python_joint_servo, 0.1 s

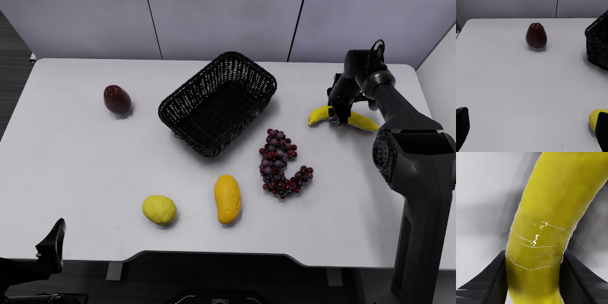R joints 5 141 -117 0 64 92, 515 -294 18, 12 -5 -99, -99 3 -12, 36. L joints 3 -1 -29 -1 62 8, 122 297 235, 87 5 -49, 2 -100 -6, 100. Camera 24 -22 693, 47 2 -88, 4 -100 0
right.servo_j([0.080, 2.467, -2.034, 0.000, 1.122, 1.612])
right.gripper.move(0.036)
left.servo_j([0.057, -0.012, -0.515, -0.016, 1.090, 0.136])
left.gripper.move(0.100)

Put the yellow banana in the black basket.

right.servo_j([0.080, 2.467, -2.035, 0.000, 1.122, 1.612])
right.gripper.move(0.000)
